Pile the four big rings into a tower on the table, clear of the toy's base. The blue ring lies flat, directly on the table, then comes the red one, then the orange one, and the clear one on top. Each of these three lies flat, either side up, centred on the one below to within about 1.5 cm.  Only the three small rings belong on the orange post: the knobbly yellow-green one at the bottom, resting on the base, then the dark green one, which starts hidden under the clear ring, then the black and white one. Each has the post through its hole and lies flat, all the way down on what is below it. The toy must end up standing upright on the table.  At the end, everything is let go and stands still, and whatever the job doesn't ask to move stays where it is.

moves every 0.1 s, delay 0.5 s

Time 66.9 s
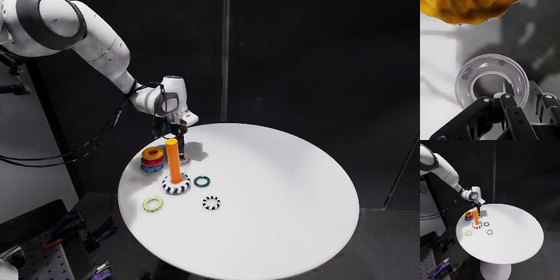C529 R466636457500600500483500599023e409504377

R485415490
R475408482
R455423470496500499490
R438441460496500499490
R428471453496500498490
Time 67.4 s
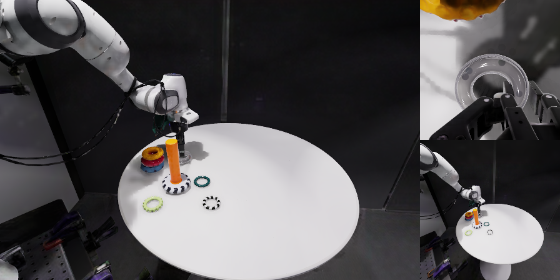C529 R467630460500600502483498599023e409500375

R425492449496500498490
R444510455496500497490
R463520461497500497490
R483521471498501497490
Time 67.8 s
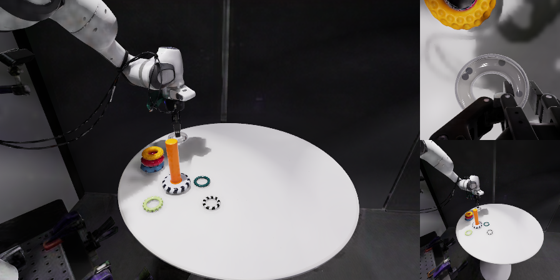C529 R459607461498600504483496599023e404488368

R496519478498501497490
R500516484
R500515489
R500511491
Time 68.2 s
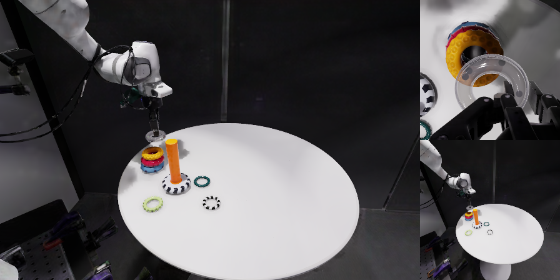C529 R439608453498600501483498599023e396479363

R499506491
R498501492
R498498493
R497497493
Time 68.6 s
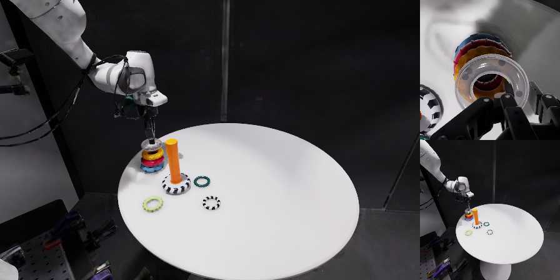C529 R438614450499600500483499599023e395479364

R497497493
R497497493500500499514
R498497493500500499513
R497497493500499499513
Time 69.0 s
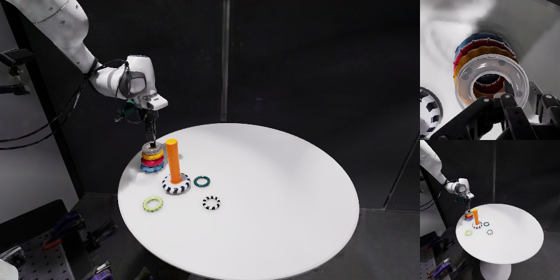C529 R439616449499600500483500599023e395480365

R498496494499499500505
R498496496
R499496498
R500498499
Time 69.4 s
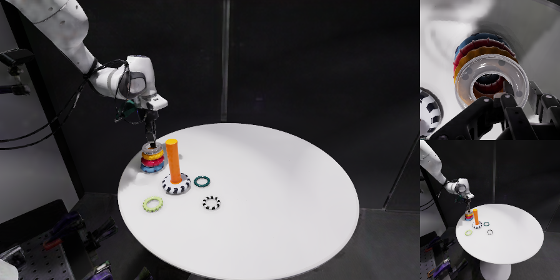C529 R439617449499600500484500599032e395480364

hold
hold
hold
hold
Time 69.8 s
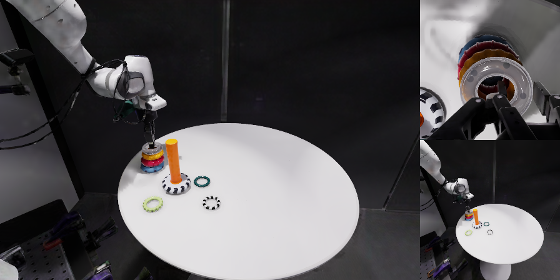C529 R438616448500600500483500599037e395479364

hold
R501501502
R501500502
R502500502
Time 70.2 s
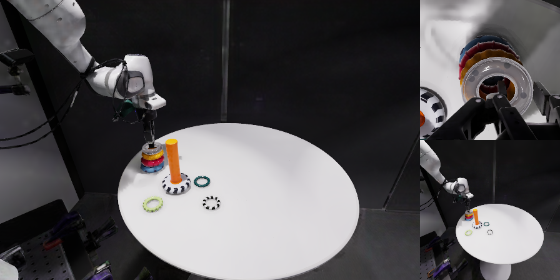C529 R438616447500600500483500599037e395479363

R502489502
R502478502
R499467495503504501500
R496460487505508502500
R491466462510516507500
R486476438514522511500
R487491418519531517500
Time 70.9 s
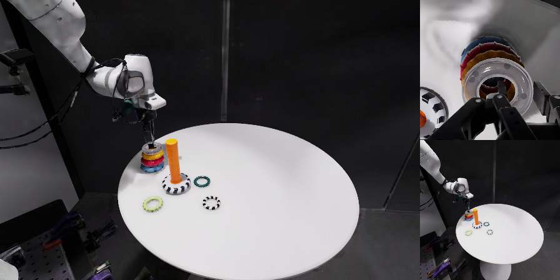C529 R438615447499600499483501599037e395477362

R491501413521532518500
R496503427517525514500
R502507433514525514540
R503505455511519511540
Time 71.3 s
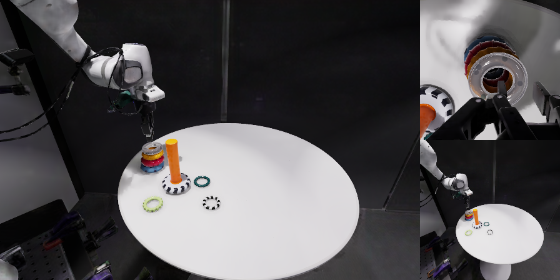C529 R437605443495600506496493600037e395471354

R508510452513524515540
R514518445515528522533
R520525436517532528519
R532533431516533532507
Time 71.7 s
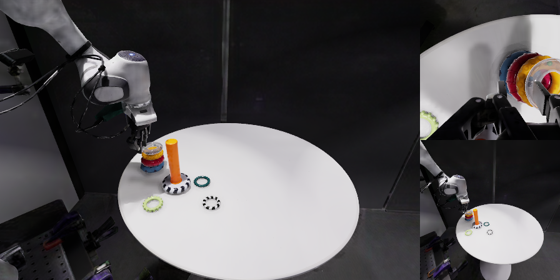C529 R434607420481594527528479594038e396464341

R542540432515533534500
R547548443512528531500
R549555454509523527500
R542554475505515518500
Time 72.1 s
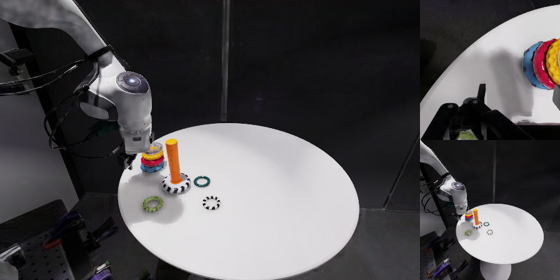C529 R435612405471584546557477579084e401463336

R533550490503509512500
R521537501501504506500
R513523505
R511512506
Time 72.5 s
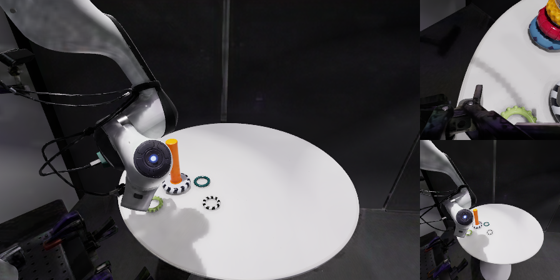C529 R446621383461561569585494553084e420472337

R510505505500502498500
R509504504500503498500
R508504503500503498500
R507504502500503498500
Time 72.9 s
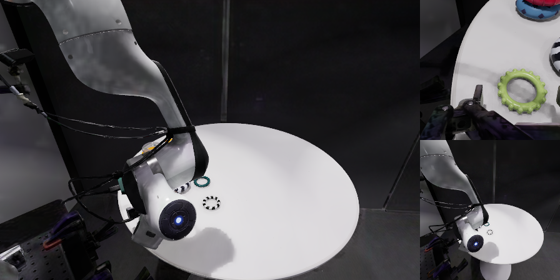C529 R450631381458556571587502550084e431481340

R505505500
R503505499
R502504499
R501503499
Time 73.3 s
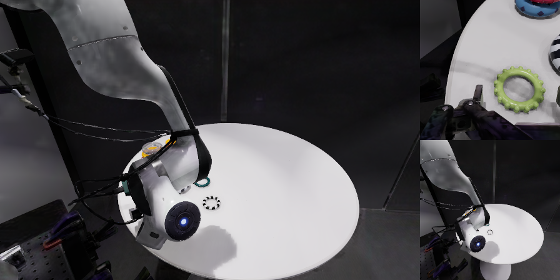C529 R451631382459556572587501549084e433483341

R500503498
R500502498
hold
hold
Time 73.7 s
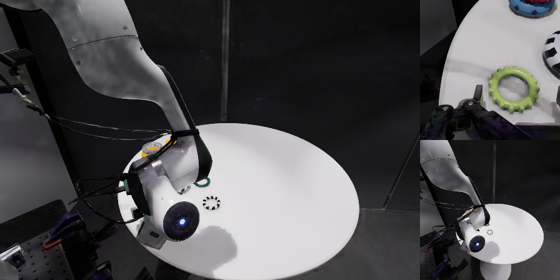C529 R453631382461557572588500548084e433483341

hold
hold
hold
hold
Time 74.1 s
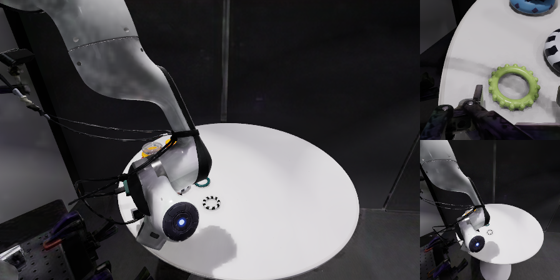C529 R452632382461557572588500548084e433483341

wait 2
R498504504
R496508508
R493511512
R492514513
R492514511
R493514510
R496510506
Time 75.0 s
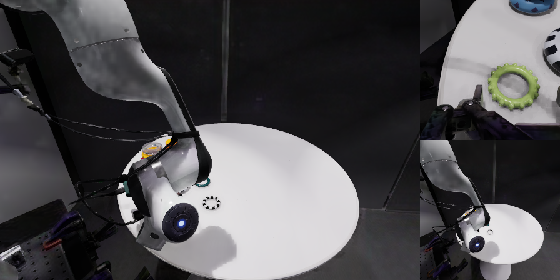C529 R452632383461557573588499547084e433484342

R497507503
R499504501
R499502500
hold
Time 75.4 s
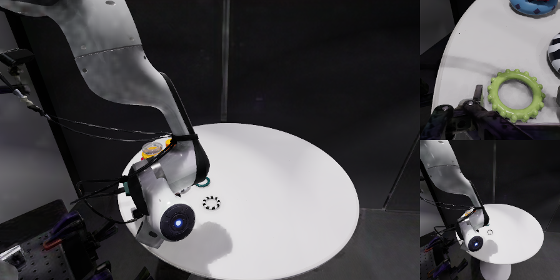C529 R450636387461556573588500547084e434486343

R499502500
R499502500498499500467
R499501501498499500467
R499501500499499500468
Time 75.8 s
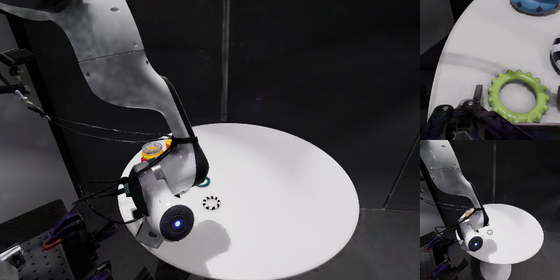C529 R450637387461556573588500547084e435487344

R500500500500500500485
R500500500500500500487
R500500500500500500487
R500500500500500500487
R500489500
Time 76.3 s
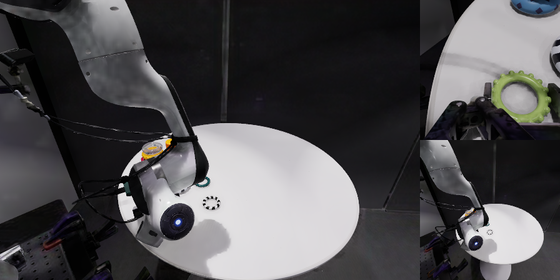C529 R450636388461556573588500548065e435486344

R500477500
R502453499500497500490
R502431497500494500490
R503409494499491501490
R501395494499489501490
R501389497499488502490
R500390500499487502490
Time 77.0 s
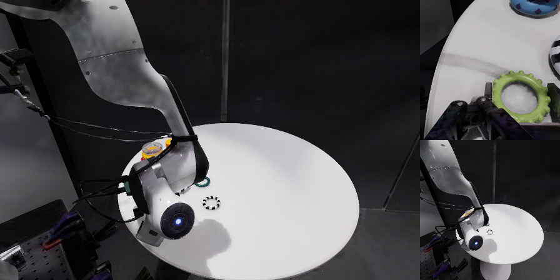C529 R451633389460556573587498549065e431482342

R501399509498486502490
R505409518497485502490
R510433529496486501490
R514455536496488501490
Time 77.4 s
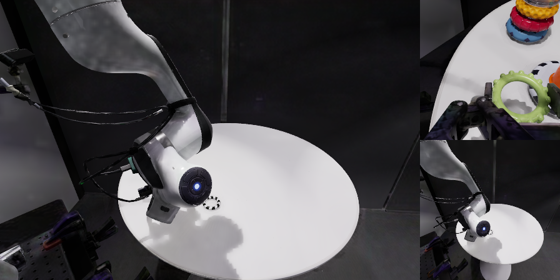C529 R456611389453556568581498558065e423473335

R515490538495489502490
R516515537495490503490
R515532527494491503490
R515539518495493504490
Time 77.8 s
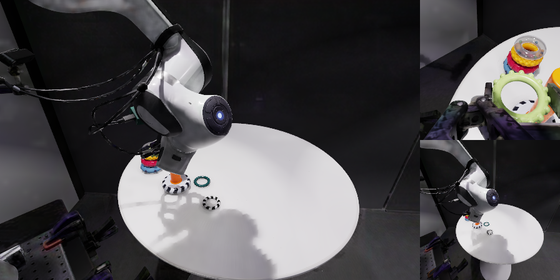C529 R459579398444556562572496569065e412464327

R511529508496496504490
R508515501497497503490
R506501497
R504493496
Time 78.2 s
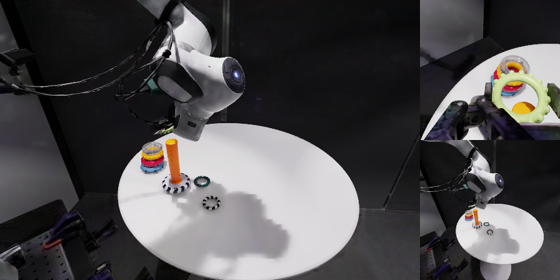C529 R462578409441557557567495574065e414466331

R502492495
R501493494
R501495493
R501497493
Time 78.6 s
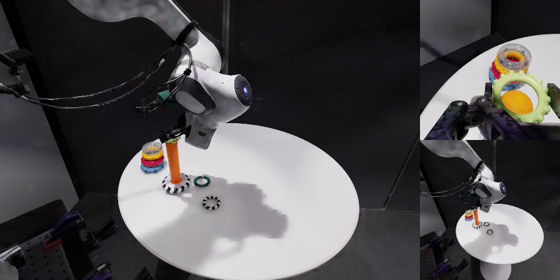C529 R464587412438558553565499576065e420472338

R501498493
R500499496
R499499498
hold
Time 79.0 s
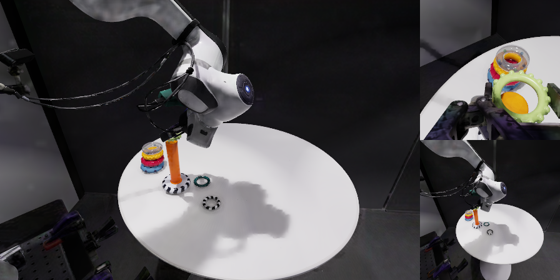C529 R465586413437557553564499577065e421472338

hold
hold
hold
hold
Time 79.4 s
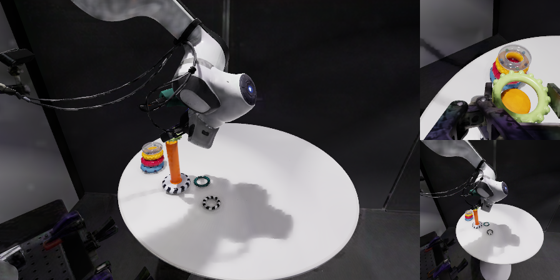C529 R465585411437557552564500577065e421472338

hold
hold
hold
hold
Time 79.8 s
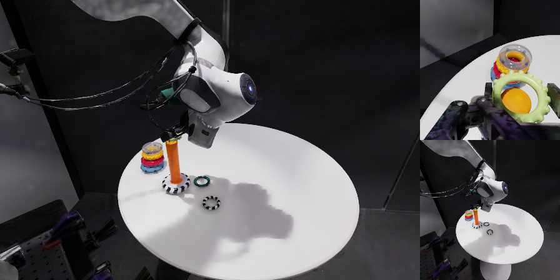C529 R465585411437557552564501577065e421472338

hold
hold
hold
R500505500
R499510499
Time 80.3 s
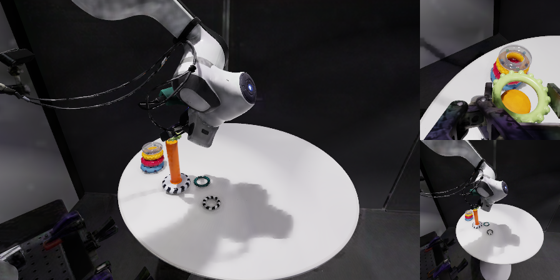C529 R465585411437557552564501577065e421472338

R499514499
R499518500
R501522500
R502524501
R504531503
R505537504
R506541505
R507542506503500499490
R508548507504501499490
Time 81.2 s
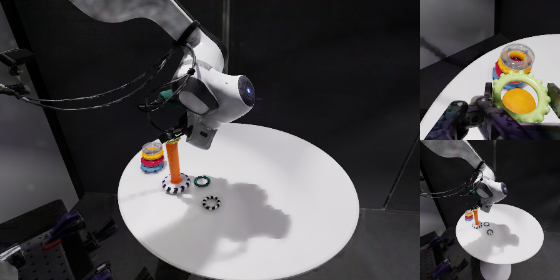C529 R464588410436557551564502577065e422473338

R509553507504501499490
R509558507505501499490
R509561506505501500490
R510557506505501500490
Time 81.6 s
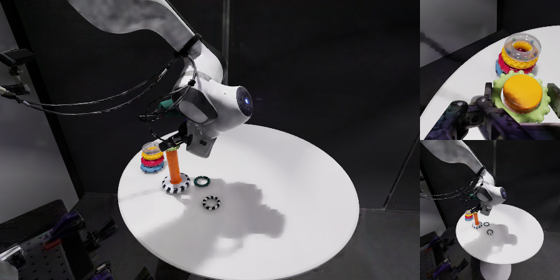C529 R463596409436559550563504577065e424476341

R511552506504502500490
R510543506504502499490
R508535505504502499490
R507530504505502499490
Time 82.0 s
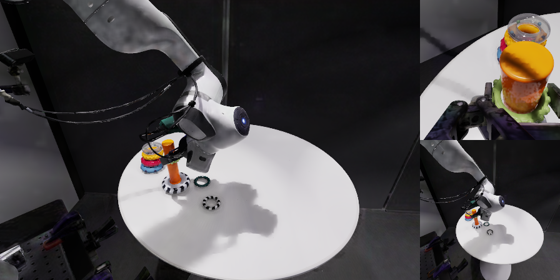C529 R462610409436559549563503578065e429482345

R506527503505502499490
R507521504505502499490
R508516504504502499490
R508512506504502499490
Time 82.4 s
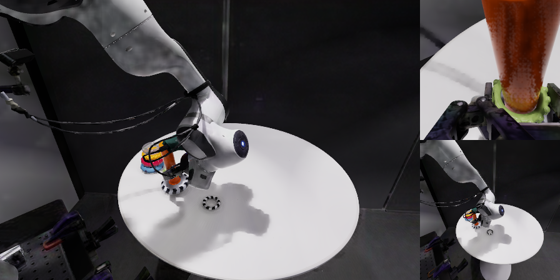C529 R462622409436559549563504578065e434489349

R509509506504502499490
R508509506504502499490
R508509506504502499490
R507509504504501499516
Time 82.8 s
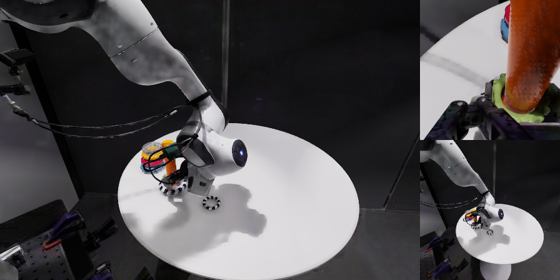C529 R462627408436558549563504578065e435492350

R505508502503501499516
R503505502501500500516
R501502501500500500506
R500499501
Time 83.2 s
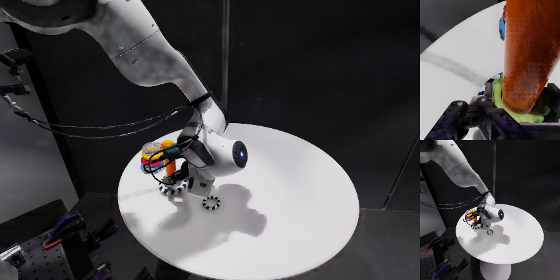C529 R463627409436558551564502577065e436493350

R499497501
R499497500
R498497499
R498498499
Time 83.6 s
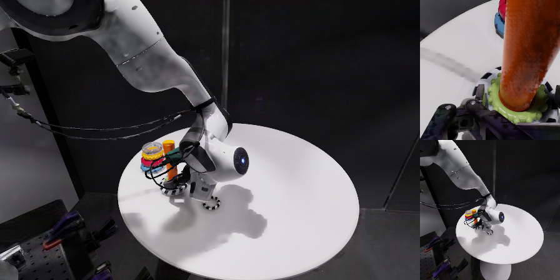C529 R464630409437557553564500577081e438495350

R498498499
R498498499
R498498499
R498498499
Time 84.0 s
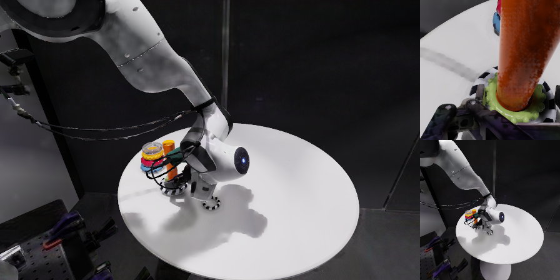C529 R464630410437557553564500577081e438495350

R498498499
R498498499
R504492493
R511486488
R522480483
R531477478
R546486486499497500500
R558497495500495501500
R562514508499493501500
R562531516499492501500
R549541517498493501500
R536543516498494502500
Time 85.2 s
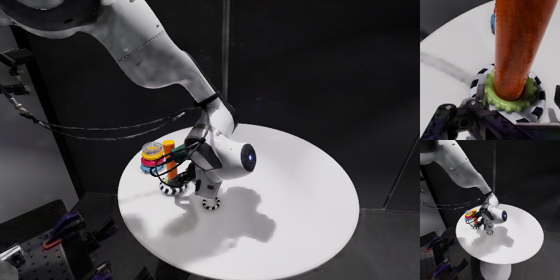C529 R471624406438557553565499576081e439495348

R521534510498495502500
R513522504499496502500
R509512499499497501500
R507506497
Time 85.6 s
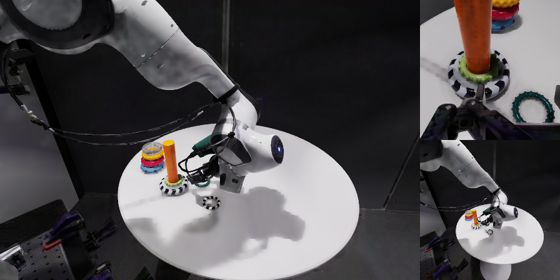C529 R488623409437558551562498579081e445503347

R505504496
R503504496
R502506497
R502506498
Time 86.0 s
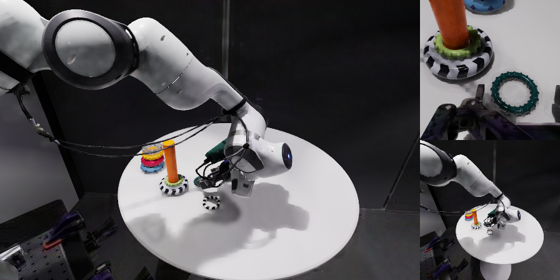C529 R492631412435557549560499580081e449515348

R501506499
R500503500
hold
R499498501
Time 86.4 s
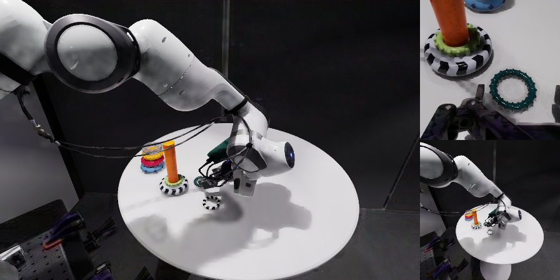C529 R494631412434558548559500581081e450516348

R499497501
R499498500
R499498499
R499499499
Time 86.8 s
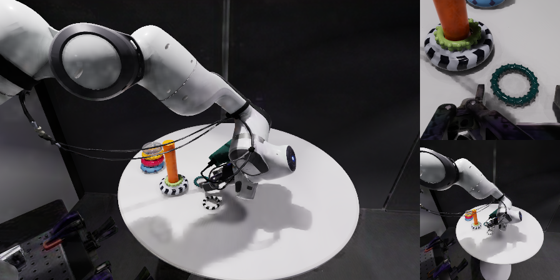C529 R494633411433557548559500581081e451518347

R499498499
R499498499
R499498499
R499498499
R494501502
R489504505
R486507507
R483510508
R484512508
R486512507
R491509505
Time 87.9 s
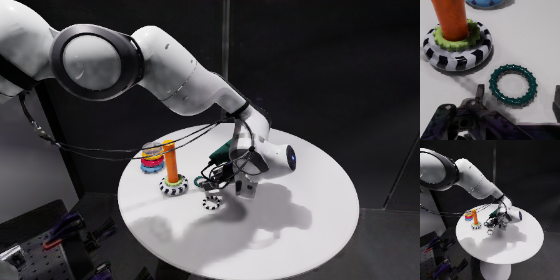C529 R493632412433557548558500581081e450518348

R495507503
R497504502
R498504502
R498504502
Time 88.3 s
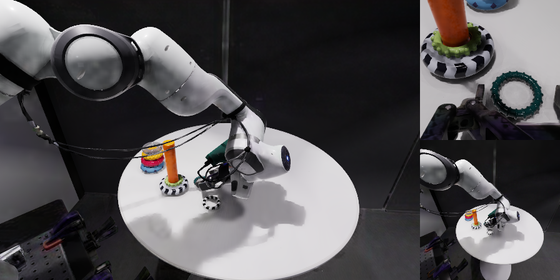C529 R490634414432557547557501582081e450518349

R499503502
R498502502501501499468
R498500503502501499468
R499499503502501499470
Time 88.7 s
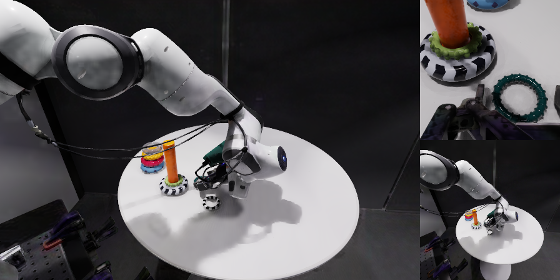C529 R489635414432557546557502582081e450518349

R499500501501500500484
R499500500501500500484
R501500500501500500484
R501488500
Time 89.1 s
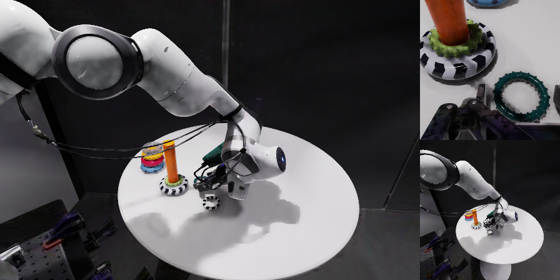C529 R488636415433557547558502581065e449518350

R501477500
R501454499
R500435498
R497417496499502501490
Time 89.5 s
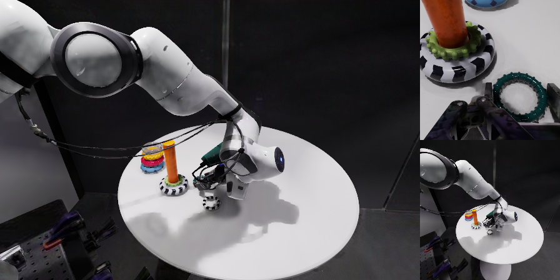C529 R488636415433557548558501581065e449517350

R495407493498502501490
R488404490496503502490
R482405487496502502490
R471413484495502502490
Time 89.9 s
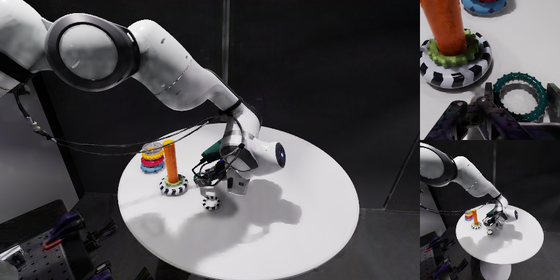C529 R489625417434557550559497581065e446508348

R463419481495502501490
R454441479494501501490
R449459478494501501490
R448490478495501501490
